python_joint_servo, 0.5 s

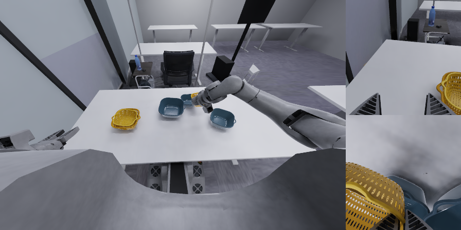R joints -35 -48 -47 -118 -94 62 53, 450 -138 145, 64 8 -76, -43 87 -26, 5. L joints 134 0 -59 -143 -42 31 -19, 140 560 241, 85 23 -47, 26 -97 0, 59. Base. Head 0 51. Camera -113 25 672, 64 0 -77, 0 -100 -1
right.servo_j([-0.612, -0.838, -0.827, -2.056, -1.648, 1.080, 0.918])
right.gripper.move(0.005)
left.servo_j([2.339, 0.003, -1.037, -2.501, -0.736, 0.545, -0.323])
left.gripper.move(0.059)
base.move(0.000, 0.000, 0.000)
head.move(0.000, 0.881)

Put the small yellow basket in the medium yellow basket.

right.servo_j([-0.439, -0.775, -1.066, -2.112, -1.846, 1.110, 0.618])
right.gripper.move(0.000)
left.gripper.move(0.060)
base.move(0.000, 0.000, 0.001)
